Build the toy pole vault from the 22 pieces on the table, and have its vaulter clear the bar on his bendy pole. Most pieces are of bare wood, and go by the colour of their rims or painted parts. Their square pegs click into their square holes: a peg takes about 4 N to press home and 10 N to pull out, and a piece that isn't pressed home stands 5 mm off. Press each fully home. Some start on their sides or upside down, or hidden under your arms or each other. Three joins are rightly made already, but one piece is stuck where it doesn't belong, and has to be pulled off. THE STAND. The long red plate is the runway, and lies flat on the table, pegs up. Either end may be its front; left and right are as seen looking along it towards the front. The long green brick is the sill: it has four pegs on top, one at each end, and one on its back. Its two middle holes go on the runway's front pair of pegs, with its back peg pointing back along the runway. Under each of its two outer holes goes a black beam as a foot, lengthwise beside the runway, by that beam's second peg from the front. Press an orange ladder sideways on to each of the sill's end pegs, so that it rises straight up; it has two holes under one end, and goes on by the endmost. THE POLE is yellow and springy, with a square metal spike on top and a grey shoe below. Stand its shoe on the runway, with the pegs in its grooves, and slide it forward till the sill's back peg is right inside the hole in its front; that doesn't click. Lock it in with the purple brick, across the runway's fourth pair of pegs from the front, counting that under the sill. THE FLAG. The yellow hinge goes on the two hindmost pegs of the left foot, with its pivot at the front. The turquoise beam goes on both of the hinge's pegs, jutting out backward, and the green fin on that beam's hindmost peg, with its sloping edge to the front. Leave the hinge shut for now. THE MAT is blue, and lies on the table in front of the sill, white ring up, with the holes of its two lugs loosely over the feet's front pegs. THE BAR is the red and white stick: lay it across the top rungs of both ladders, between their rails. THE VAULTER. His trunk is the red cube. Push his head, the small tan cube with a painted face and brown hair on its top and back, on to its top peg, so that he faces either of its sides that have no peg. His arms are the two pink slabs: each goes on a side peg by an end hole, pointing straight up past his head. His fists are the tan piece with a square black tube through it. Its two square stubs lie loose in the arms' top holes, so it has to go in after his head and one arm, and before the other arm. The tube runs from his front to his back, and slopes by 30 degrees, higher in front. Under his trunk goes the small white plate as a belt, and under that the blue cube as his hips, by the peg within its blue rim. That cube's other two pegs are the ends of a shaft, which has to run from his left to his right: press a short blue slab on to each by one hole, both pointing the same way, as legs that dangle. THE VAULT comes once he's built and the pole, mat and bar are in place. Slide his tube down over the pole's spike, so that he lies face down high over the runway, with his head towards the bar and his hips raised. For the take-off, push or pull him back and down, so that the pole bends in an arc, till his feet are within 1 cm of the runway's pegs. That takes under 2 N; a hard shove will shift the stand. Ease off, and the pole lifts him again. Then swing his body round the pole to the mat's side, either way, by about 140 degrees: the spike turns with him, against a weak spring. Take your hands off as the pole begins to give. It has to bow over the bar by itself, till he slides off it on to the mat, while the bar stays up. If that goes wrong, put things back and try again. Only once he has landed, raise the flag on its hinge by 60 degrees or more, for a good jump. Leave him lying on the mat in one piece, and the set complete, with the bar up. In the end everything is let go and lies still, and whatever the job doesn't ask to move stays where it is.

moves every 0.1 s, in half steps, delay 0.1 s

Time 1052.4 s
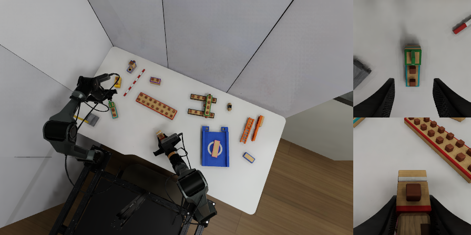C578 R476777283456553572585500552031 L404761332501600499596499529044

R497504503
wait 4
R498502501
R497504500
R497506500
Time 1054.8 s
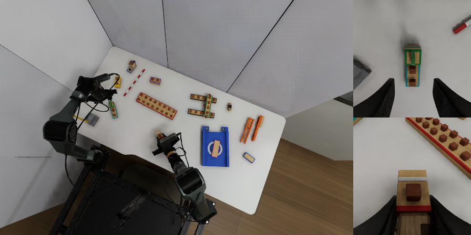C578 R474779284456553572585500552031 L404761332501600499596499529044

hold
R500502500498500501490
R498504501
R498504501
R500506500
R500508500
R500510500
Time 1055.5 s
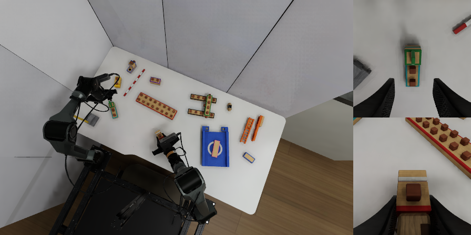C578 R474780284456554572585500552031 L404761332501600499596499529044

R500510500
R500512500
R500510500
R500506500
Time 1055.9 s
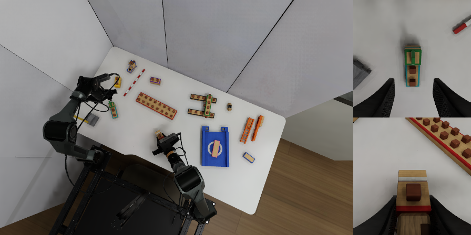C578 R474782284456554572585500552031 L404761332501600499596499529044

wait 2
R505518490493500498490
R510536481488500495490
R516552473482500492490
R520568465477500488490
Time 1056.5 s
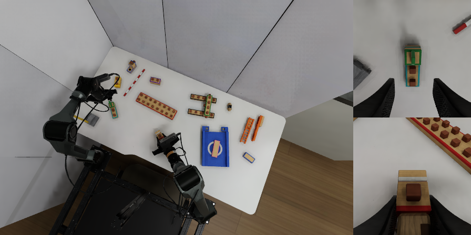C578 R474782284456553572585500552031 L404761332501600499596499529044

R521566463475500487490
R523564462475500487490
R521560463477500488490
R521558463478500487490
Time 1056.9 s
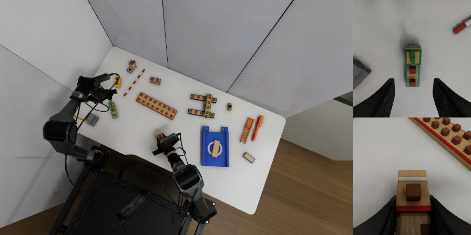C578 R474783284456554572585500552031 L404761332501600499596499529044

R514538477485500492490
R506518489492500497490
R502508496497500500490
R500496503501500502490
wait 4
L510498523505510496500
L519498544510522494500
L532496578519538489500
L542498598524548485500
L549498616532556485505
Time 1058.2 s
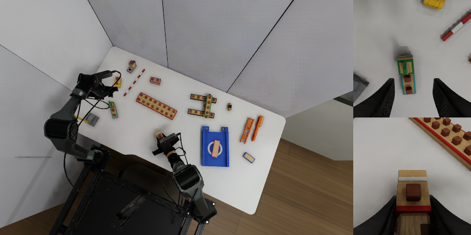C578 R474783284456554572585500552031 L406759339505600504598495516044

L550496623535558486505
L550496626539558490506
L549496627540556492500
L544500628541554496507
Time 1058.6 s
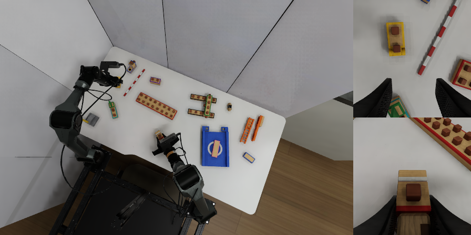C578 R474783284456554572585500552031 L414759358516597520598487482051

L544504628543552498505
L542516625541546502500
L542528622539540503500
L537544598528528502500
